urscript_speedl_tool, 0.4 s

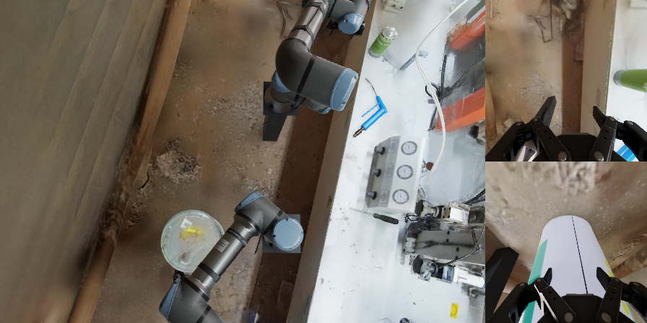R -267 1806 -203, 9 75 66, -98 -4 18, 88. L 426 1297 818, 0 100 0, 97 0 -24, 87. Camera 1435, 0 98 20, 100 0 0

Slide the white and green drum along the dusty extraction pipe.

speedl(in_tool([0.003, 0.010, 0.018, 0.00, 0.00, 0.01]), a=5) # right
rq_move(0) # right
speedl(in_tool([0.000, 0.000, 0.000, 0.00, 0.00, 0.00]), a=5) # left
rq_move(0) # left
